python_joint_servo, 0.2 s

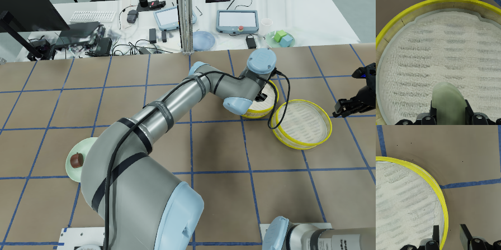R joints 52 -76 107 -122 -90 -34, 506 -599 119, 1 0 -100, -7 -100 0, 30. L joints -127 -147 -52 -52 88 4, 645 -283 60, 24 -21 -95, -66 -75 0, 33. Camera 224 -16 693, 41 3 -91, -2 -100 -5
right.servo_j([0.905, -1.331, 1.869, -2.127, -1.563, -0.601])
right.gripper.move(0.030)
left.servo_j([-2.219, -2.573, -0.899, -0.912, 1.543, 0.073])
left.gripper.move(0.033)

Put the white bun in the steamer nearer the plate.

left.servo_j([-2.219, -2.577, -0.900, -0.908, 1.543, 0.072])
left.gripper.move(0.000)
